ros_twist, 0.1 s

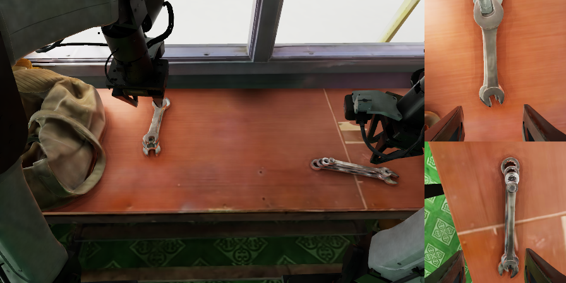R 229 -310 112, -2 21 -98, 97 -22 -6, 48. L 351 119 120, 17 -4 -99, -11 -99 2, 47. Camera -84 11 554, 60 -4 -80, -4 -100 2

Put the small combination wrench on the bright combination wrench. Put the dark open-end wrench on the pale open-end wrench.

right_twist: {linear: {x: 0.000, y: 0.003, z: -0.005}, angular: {x: 0.01, y: 0.02, z: -0.01}}
right_gripper: {position: 0.048}
left_twist: {linear: {x: -0.004, y: 0.000, z: -0.004}, angular: {x: 0.00, y: 0.02, z: 0.00}}
left_gripper: {position: 0.048}
